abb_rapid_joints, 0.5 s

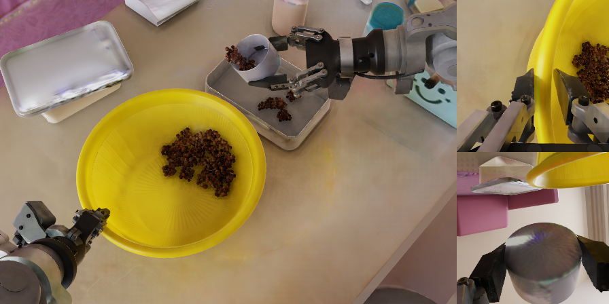R joints -52 25 -28 91 -128 -31 9, 463 -192 184, 72 66 -21, -67 74 0, 64. L joints 12 -38 58 -89 -116 18 -12, 480 124 88, 35 -54 -77, 0 -82 57, 20. Camera 139 200 853, 33 -34 -88, -72 -70 0
T_ROB_R: MoveAbsJ [-52.3,25.0,-27.6,90.7,-128.4,-31.2,9.1], vmax, fine, tool0;
T_ROB_R: g_MoveTo 64.2;
T_ROB_L: MoveAbsJ [11.8,-37.9,57.9,-89.2,-116.4,18.2,-11.7], vmax, fine, tool0;
T_ROB_L: g_MoveTo 20.0;

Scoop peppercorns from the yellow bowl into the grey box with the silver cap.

T_ROB_R: MoveAbsJ [-64.3,31.8,-21.7,89.6,-134.6,-34.3,-10.8], vmax, fine, tool0;
T_ROB_R: g_MoveTo 23.2;
T_ROB_L: g_MoveTo 0.0;
